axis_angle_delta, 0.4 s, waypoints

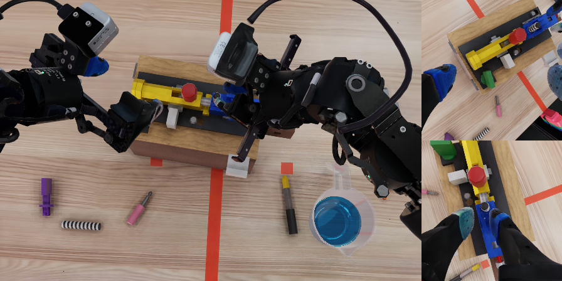R 342 -4 200, 24 59 -77, 92 -38 -1, 17. L 334 113 234, 37 -55 -75, -59 -76 27, 94. Camera 128 1 819, 24 1 -97, 6 -100 0

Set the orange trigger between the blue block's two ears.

right position: 2.1 -10.4 -3.2; rotation: -0.20 0.33 -0.92 26.8; gripper: 1.7
left position: 0.0 0.0 0.0; rotation: -0.64 0.66 0.38 0.1; gripper: 9.5
